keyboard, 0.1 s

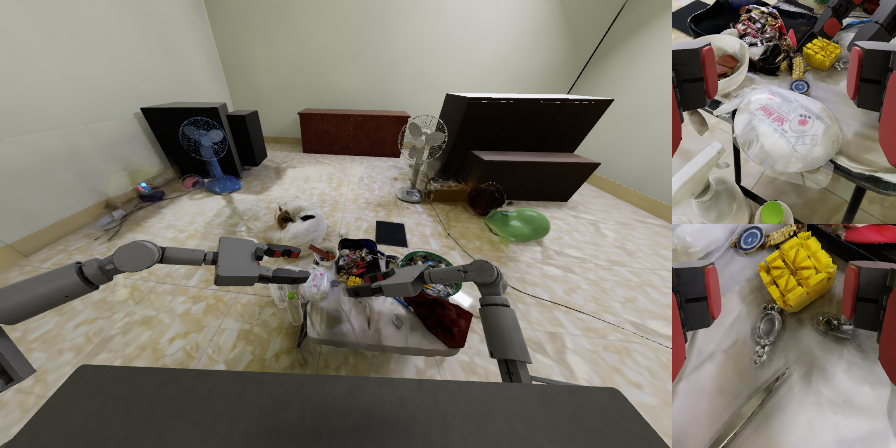R 107 715 478, -64 68 36, 69 30 66, 106. L -136 587 487, 80 50 34, 37 4 -93, 106. Base. Camera 760, 0 62 79, 100 -1 0

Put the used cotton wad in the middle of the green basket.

R> d6 r1 s2
